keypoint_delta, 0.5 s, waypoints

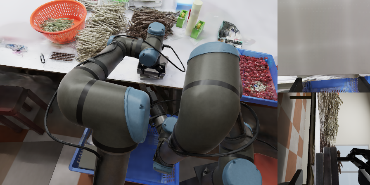R 48 811 506, -36 -1 93, 0 -100 -1, 87. L 72 786 609, 0 100 -1, 97 0 -23, 88. Camera 844, 0 85 52, 100 0 0

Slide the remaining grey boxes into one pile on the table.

R500500500501504501501495501 L520506508503500522497500479
